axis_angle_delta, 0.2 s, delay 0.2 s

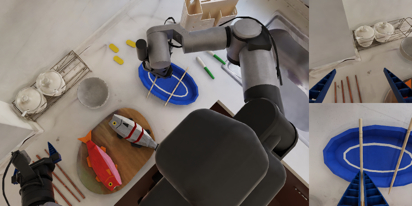R 367 -205 241, 0 1 -100, -94 -34 -1, 5. L 443 322 354, 80 -20 -57, -27 -96 -4, 101. Camera 141 30 1240, 15 -15 -98, -70 -71 0

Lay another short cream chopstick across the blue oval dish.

right position: 0.1 -1.6 -0.1; rotation: -0.10 -0.01 -0.99 6.0; gripper: 0.0
